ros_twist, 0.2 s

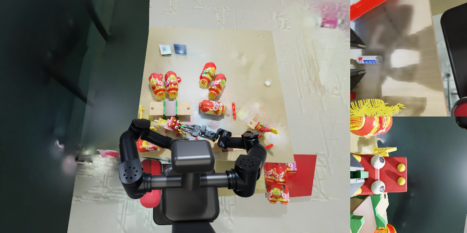R 351 -9 136, 36 93 -8, 93 -36 0, 10. L 249 -22 50, 27 -6 -96, 23 97 0, 30. Camera 32 51 1326, 32 0 -95, -3 -100 -1

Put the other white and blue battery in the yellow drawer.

right_twist: {linear: {x: 0.000, y: 0.000, z: 0.000}, angular: {x: 0.00, y: 0.00, z: 0.00}}
right_gripper: {position: 0.000}
left_twist: {linear: {x: 0.025, y: -0.007, z: -0.091}, angular: {x: 0.00, y: 0.00, z: 0.02}}
left_gripper: {position: 0.031}
